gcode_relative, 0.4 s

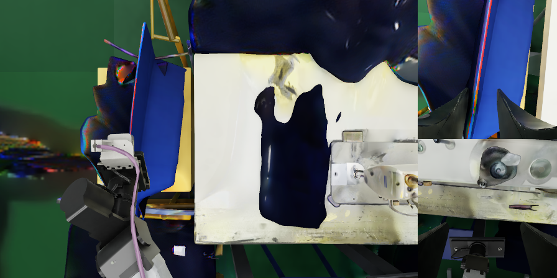R 274 -272 297, 44 2 -90, 0 -100 -2, 87. L 460 492 174, 73 2 -69, -4 -100 -7, 33. Camera 485 308 803, 0 1 -100, -9 -100 -1

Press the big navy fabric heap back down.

T2 G91 G1 X-20.9 Y-75.0 Z-12.6 A14.4 B2.0 C-5.7 S32.0
